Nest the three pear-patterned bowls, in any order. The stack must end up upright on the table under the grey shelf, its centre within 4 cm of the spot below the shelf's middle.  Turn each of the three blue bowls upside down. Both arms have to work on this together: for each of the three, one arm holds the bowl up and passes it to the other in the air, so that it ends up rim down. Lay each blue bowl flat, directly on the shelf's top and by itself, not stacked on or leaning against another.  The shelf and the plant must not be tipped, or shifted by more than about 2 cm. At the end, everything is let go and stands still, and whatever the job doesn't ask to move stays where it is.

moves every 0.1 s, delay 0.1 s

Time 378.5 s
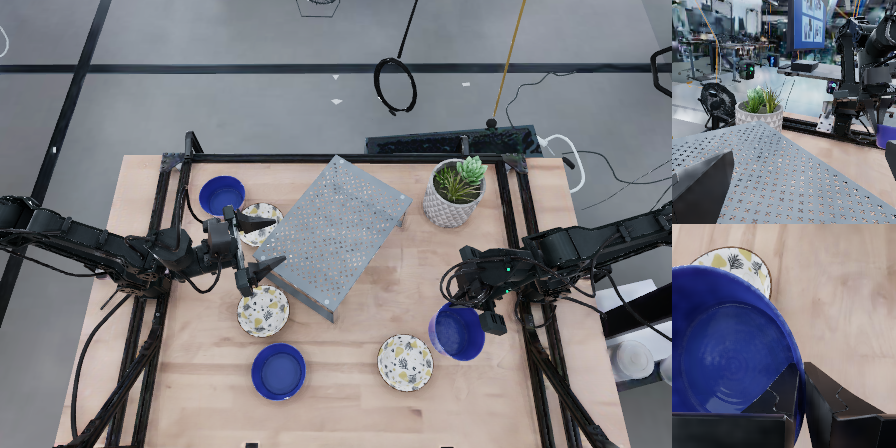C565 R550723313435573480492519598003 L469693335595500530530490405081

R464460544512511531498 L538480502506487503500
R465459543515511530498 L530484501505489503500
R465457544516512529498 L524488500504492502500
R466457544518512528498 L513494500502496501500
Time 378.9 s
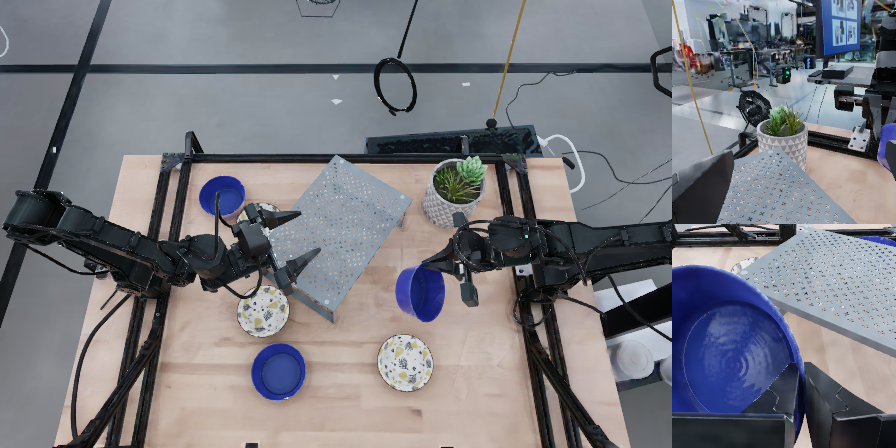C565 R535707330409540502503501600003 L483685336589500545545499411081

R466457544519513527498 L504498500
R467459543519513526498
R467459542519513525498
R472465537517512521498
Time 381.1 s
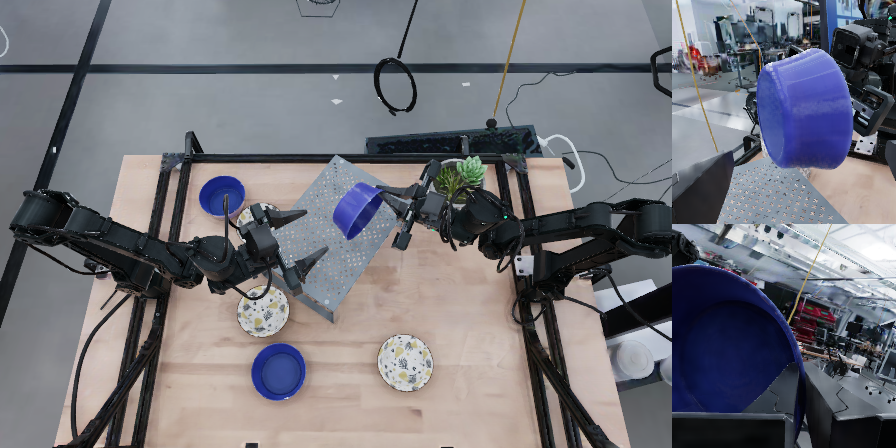C565 R512681357408478533538471588003 L485684336588500547547501412081

L524506507
L529505509
L525502509
L518500507
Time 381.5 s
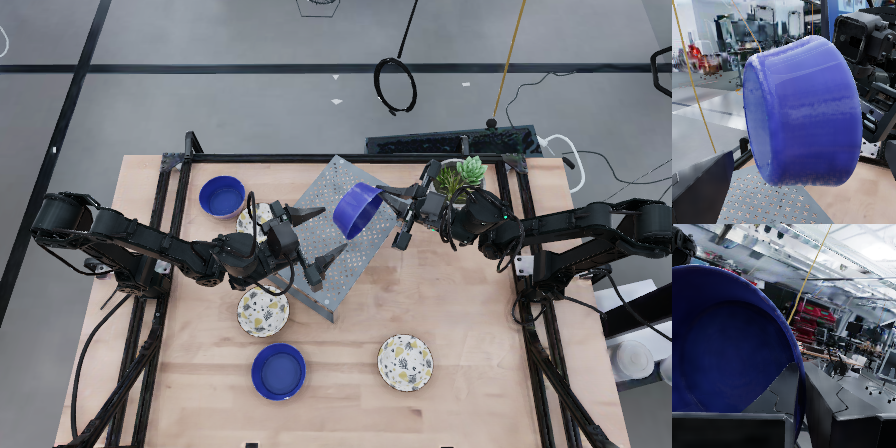C565 R512681357408478533538471588003 L495687339588501547547501412081

L509499504
L503500501
hold
hold
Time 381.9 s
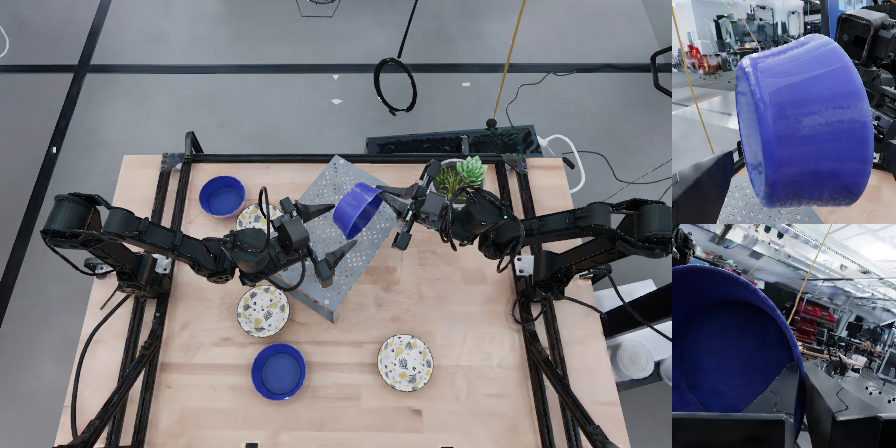C565 R512681357408478533538471588003 L498687341588501547547501412081

hold
L500500500500500500460
L500500500500500500460
L500500500500500500460
L500500500500500500460
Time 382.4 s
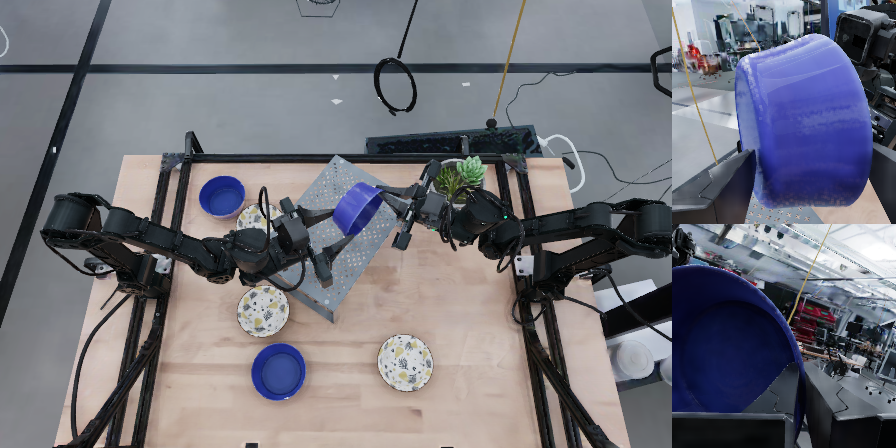C565 R512681357408478533538471588003 L498687340588501547547501412057

L500500500500500500460
L500500500500500500460
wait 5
R501501500500500500529
R501499500500500500529
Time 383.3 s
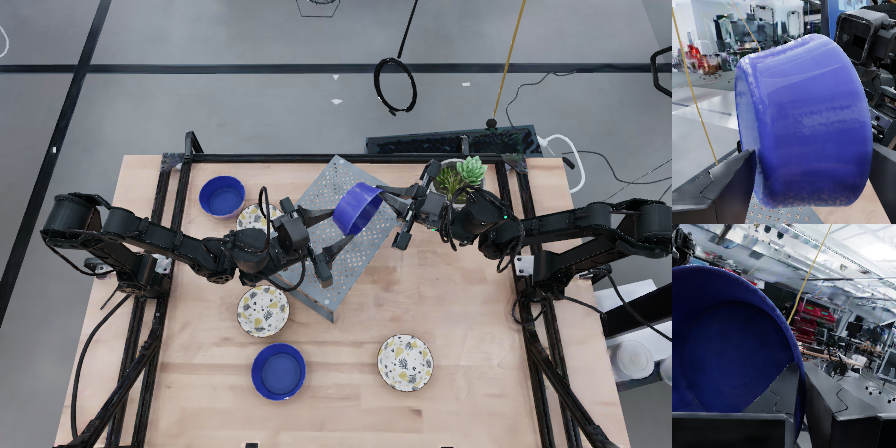C565 R512681357408478533538471588006 L498687340588501547547501412056

R507503497500500500522
R513504495500500500505
R525508486498497499500
R534508477497494499500
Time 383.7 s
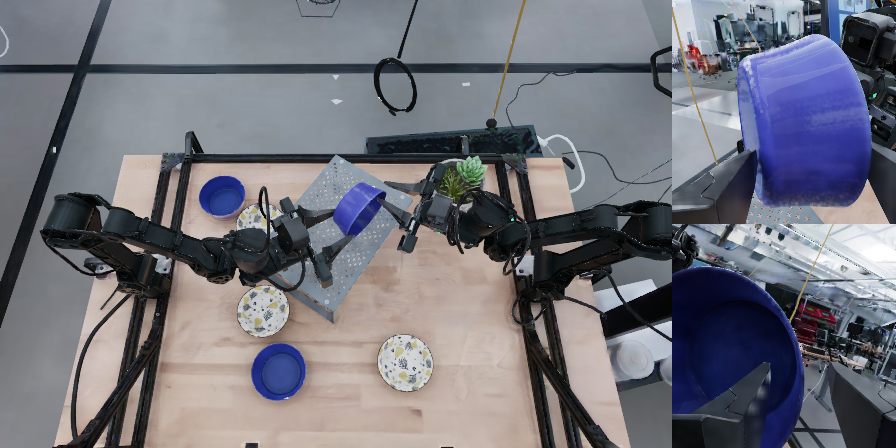C565 R516681356408478532538472588031 L498687340588501547547501412056

R528509466494485496500 L493503500508503506490
R518507459491477494500 L486506500516505513490
R512505457489474492500 L481509500522507518490
R511505458488474491500 L479509500524508518490
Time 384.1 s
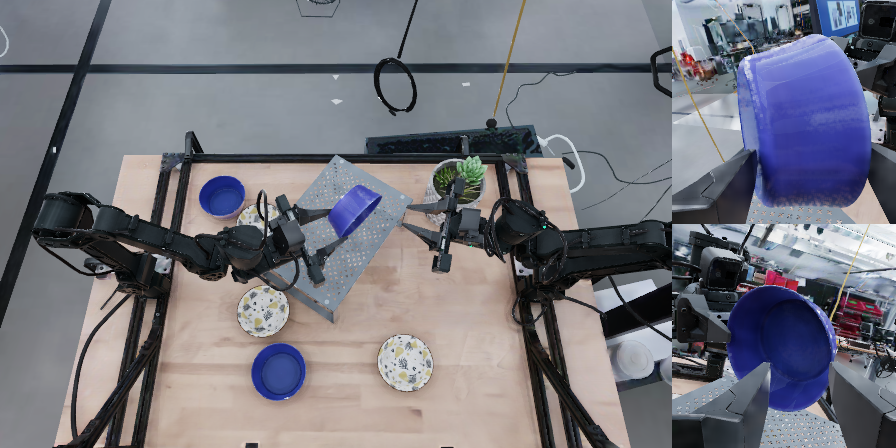C565 R526684342402486513515480597031 L494689340590505543542518411056

R510503460487476491500 L478510500525509519490
R510503462488477491500 L477510500526510519490
R507503470490482493500 L476510501527511519490
R506502478492487494500 L475510501527512519490
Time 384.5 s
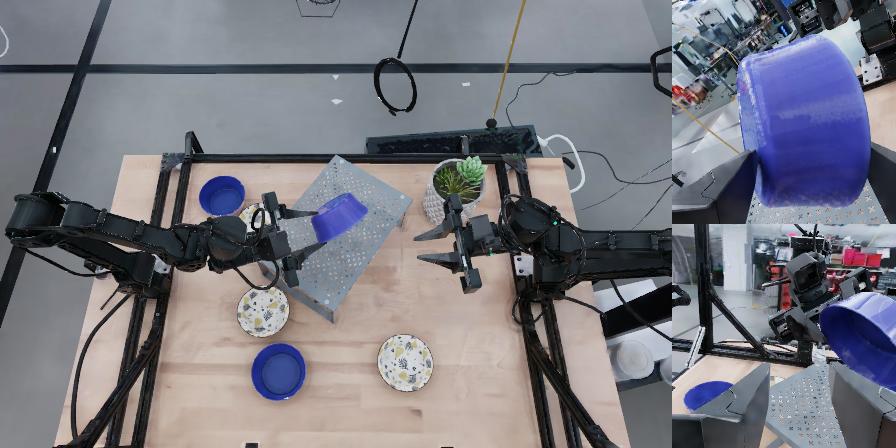C565 R529686328401497485485495599031 L486692341592515535523551417056

R503501489496493497500 L474511500526513519490
R501500496 L474512500526513519490
L474511500526514518490
L473512501526515517490
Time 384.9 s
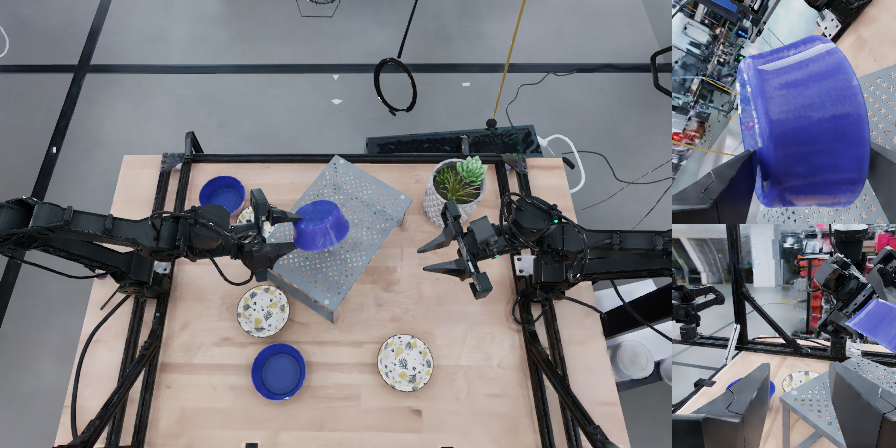C565 R531686322404500473473504596031 L476695341592530526491580440056

L473512501525516517490
L473512500524517516490
L475510500520516514490
L478509500517514512490
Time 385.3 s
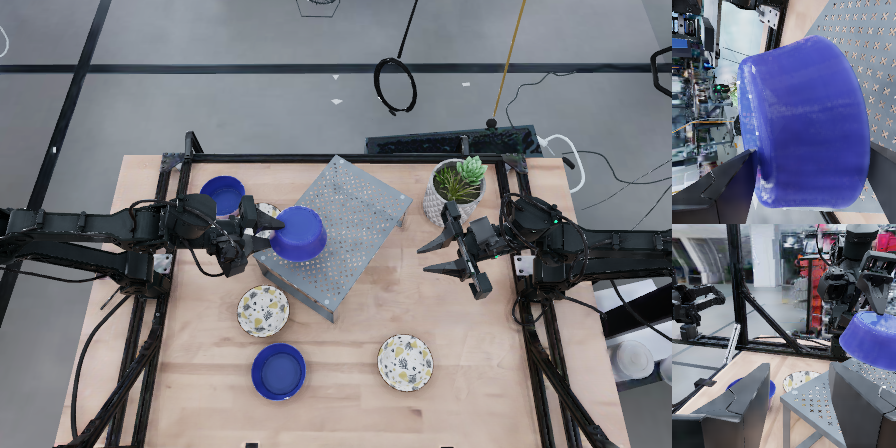C565 R531686322404500473473504596031 L464700341587546517458588479055

L488505500509508506490
L497500500503503501490
hold
hold
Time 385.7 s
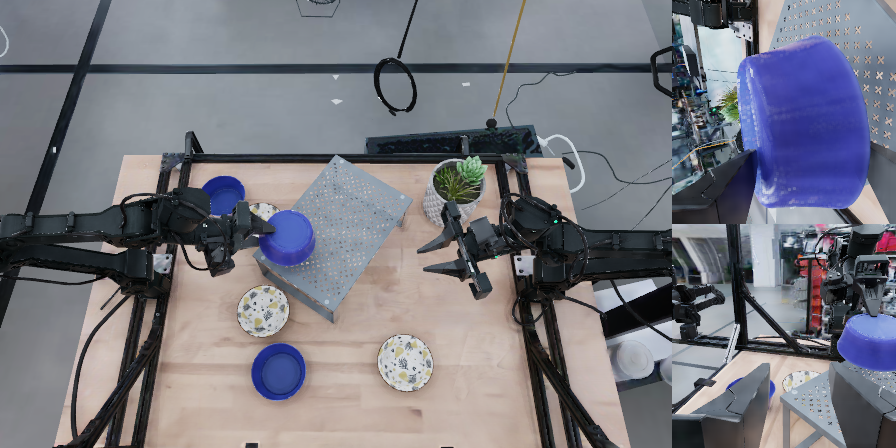C565 R531686322404500473473503596031 L460701341585551514449586493055

hold
L501509500
L501517500
L501522499
L502520499
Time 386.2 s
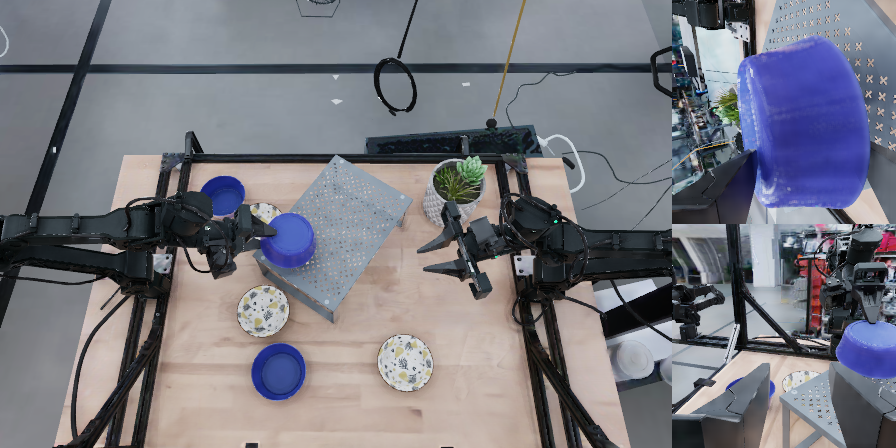C565 R531686322404500473473503596031 L460705341585551513449586493055

L502517499
L501514499
L501508500
L500503500
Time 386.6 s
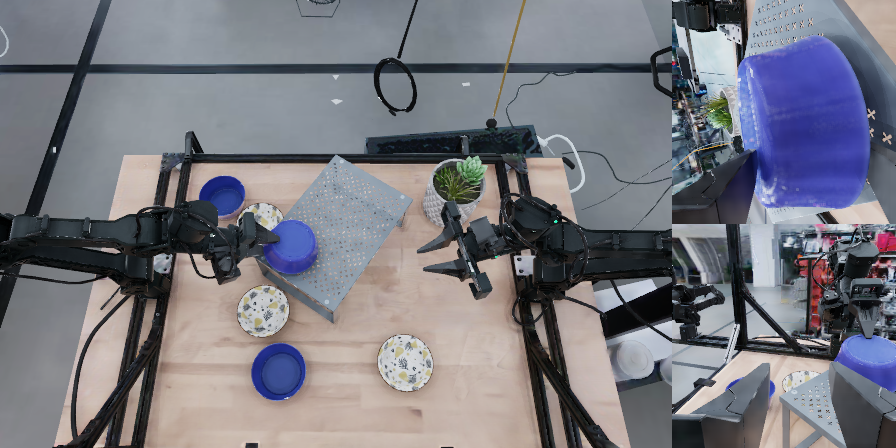C565 R531686322404500473473503596031 L461711340585551513450586494055

hold
hold
hold
L500501500500499501514
L500501500500499501513
